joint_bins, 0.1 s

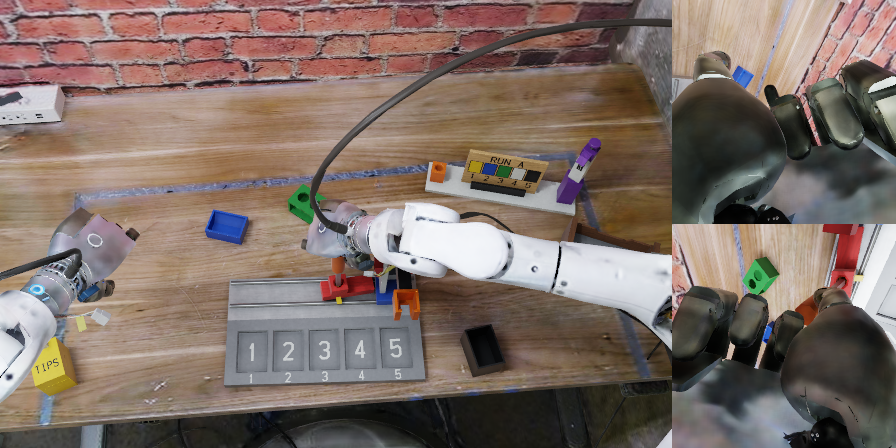R joints 19 -52 -89 -121 -37 -3 42, 520 -15 174, 19 -16 -97, -63 -78 1, 20, tips 2 -146 243, 2 -174 245, 12 -136 156, 36 -137 149, 50 -146 133. L joints 80 58 -33 -133 44 -21 -43, 483 324 270, 33 26 -91, 92 -32 24, 48, tips -45 142 231, -43 201 228, -16 150 130, 6 152 125, 21 164 111. Camera 27 31 1134, 50 -4 -87, -8 -100 0

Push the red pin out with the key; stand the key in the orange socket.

129 129 128 129 128 129 128 8 128 128 128 128 128 128 128 128 128 128 128 128 128 128 128 128 128 128 128 128 128 128 134 128 128 128 128 128 128 128 128 128 128 128 128 128 128 128
